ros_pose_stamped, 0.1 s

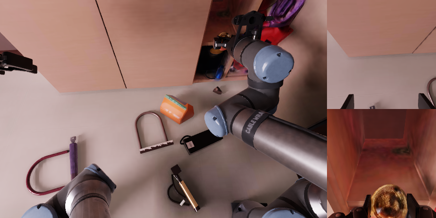R 616 -231 316, 88 8 -47, 9 -100 0, 53. L 373 384 408, 47 -2 -88, 1 -100 3, 88. Camera 72 -8 754, 48 2 -88, 1 -100 -1
right_pose: {position: {x: 0.6159, y: -0.2310, z: 0.3156}, orientation: {x: -0.856, y: -0.038, z: -0.515, w: 0.021}}
right_gripper: {position: 0.0532}
left_pose: {position: {x: 0.3733, y: 0.3840, z: 0.4077}, orientation: {x: 0.970, y: 0.009, z: 0.243, w: 0.013}}
left_gripper: {position: 0.0876}

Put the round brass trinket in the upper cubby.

right_pose: {position: {x: 0.6379, y: -0.2297, z: 0.3125}, orientation: {x: -0.856, y: -0.038, z: -0.515, w: 0.020}}
right_gripper: {position: 0.0136}
